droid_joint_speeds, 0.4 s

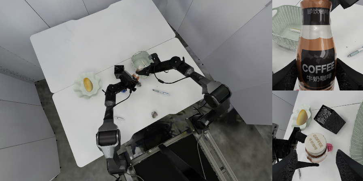R joints 11 112 -86 61 47 -35, 459 -74 213, 37 73 -57, 32 -68 -66, 63. L joints -21 124 -93 -64 45 88, 450 -7 147, 22 -77 -60, -94 -34 9, 56. Camera 204 111 924, 21 -12 -97, -43 -90 2

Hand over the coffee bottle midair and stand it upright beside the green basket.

[0.05, 0.12, -0.08, 0.04, -0.03, -0.02, 0.78, -0.01, 0.00, 0.01, -0.01, -0.02, 0.01, 0.85]
